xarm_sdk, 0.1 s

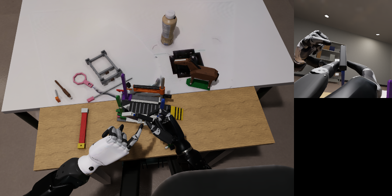R 363 44 232, 12 87 48, 96 -23 18, 12, tips -1 97 169, -1 134 177, -14 100 120, -32 100 120, -50 102 118. L 340 97 240, 82 -53 -21, -25 -67 69, 76, tips -2 79 169, -8 165 174, 7 102 116, 26 106 115, 44 111 111. Camera 117 64 872, 44 -3 -90, -8 -100 0
right.set_servo_cartesian([363.0, 44.0, 231.8, 20.4, -59.1, -121.2])
right.set_gripper_position(103)
right.move_thumb(-0.6, 97.4, 169.1)
right.move_index(-1.1, 133.6, 177.1)
right.move_middle(-14.3, 100.1, 119.8)
right.move_ring(-32.0, 99.9, 119.6)
right.move_little(-50.3, 102.4, 118.4)
left.set_servo_cartesian([340.1, 96.8, 239.7, 107.0, -43.4, 45.6])
left.set_gripper_position(670)
left.move_thumb(-2.2, 79.5, 169.1)
left.move_index(-8.1, 164.7, 173.6)
left.move_middle(7.3, 102.1, 116.0)
left.move_ring(26.2, 106.3, 114.8)
left.move_little(44.2, 110.9, 111.4)

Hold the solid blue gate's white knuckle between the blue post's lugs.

right.set_servo_cartesian([362.8, 41.8, 229.6, 20.4, -59.5, -121.3])
right.set_gripper_position(0)
right.move_thumb(-0.6, 97.3, 169.2)
right.move_index(-1.1, 133.7, 177.2)
right.move_ring(-32.0, 100.0, 119.4)
left.set_servo_cartesian([339.1, 96.8, 240.8, 106.6, -43.3, 45.6])
left.set_gripper_position(714)
left.move_thumb(-2.2, 79.6, 169.1)
